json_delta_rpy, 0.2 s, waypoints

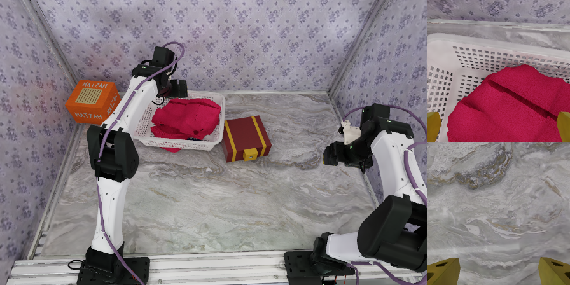R 265 -392 170, 25 -3 -97, -14 -99 0, 60. L 568 163 186, 59 -3 -81, 3 -100 5, 90. Camera -122 35 848, 57 -4 -82, -4 -100 2

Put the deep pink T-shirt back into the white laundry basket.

{"right": {"position": {"x": 0.1, "y": 0.2, "z": 0.1}, "rotation": {"roll": 0.1, "pitch": -0.1, "yaw": 0.0}}, "left": {"position": {"x": -23.1, "y": -51.6, "z": -9.9}, "rotation": {"roll": 1.8, "pitch": 2.7, "yaw": -11.2}}}
